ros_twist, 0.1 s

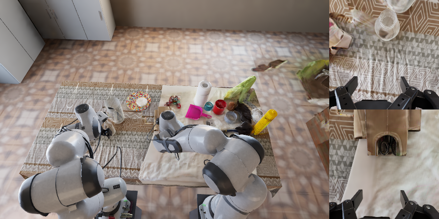R 372 10 96, -1 1 -100, 11 -99 -1, 79. L 358 423 147, 0 0 -100, 13 -99 0, 88. Camera -101 3 1229, 54 2 -84, 5 -100 1

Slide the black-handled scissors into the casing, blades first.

right_twist: {linear: {x: 0.002, y: -0.001, z: -0.004}, angular: {x: 0.00, y: 0.00, z: 0.00}}
right_gripper: {position: 0.088}
left_twist: {linear: {x: 0.000, y: 0.000, z: 0.000}, angular: {x: 0.00, y: 0.00, z: 0.00}}
left_gripper: {position: 0.088}
